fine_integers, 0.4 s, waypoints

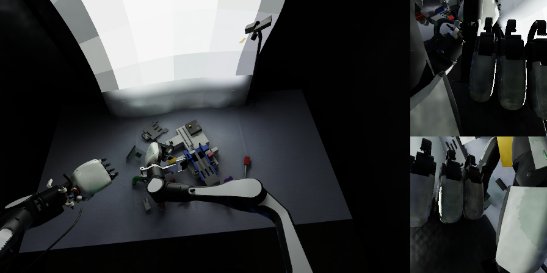R 479 105 65, -3 0 -100, -91 -42 3, 16, tips 51 94 64, 57 55 70, 21 75 0, 32 74 -16, 44 72 -32. L 376 336 195, -11 -15 -98, 62 -78 5, 52, tips 36 -112 69, 39 -38 77, 15 -76 5, 30 -74 -7, 46 -73 -20. Camera 135 9 953, 45 -5 -89, -11 -99 0
47939,10486,6493,26335,-16840,-349,1618,5123,9404,6368,5654,5459,6954,2090,7517,13,3200,7404,-1576,4392,7231,-3234,37646,33590,19485,28605,9923,-2395,5167,3611,-11211,6897,3944,-3816,7716,1547,-7558,475,3050,-7440,-706,4579,-7291,-1974

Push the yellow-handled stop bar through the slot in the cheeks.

47939,11064,6591,26231,-16996,-205,954,5149,9394,6339,5653,5467,6951,2090,7517,12,3200,7404,-1576,4392,7231,-3235,37646,33619,19478,28621,9932,-2381,5658,3617,-11125,6898,3944,-3837,7711,1551,-7559,480,3050,-7440,-706,4579,-7291,-1975
